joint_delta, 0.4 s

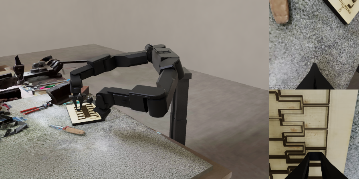R joints -80 7 92 -39 -61 68 53, 662 -23 37, -5 18 -98, 97 23 0, 20. L joints 69 -65 -77 106 93 1 -72, 506 271 98, 5 -32 -95, -59 -77 23, 0. Torso joints 20. Base. Camera 504 1672 775, -11 -93 -34, -99 12 0

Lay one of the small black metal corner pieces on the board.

R504500499500509498493480 L500500500500500500500501 B500500500
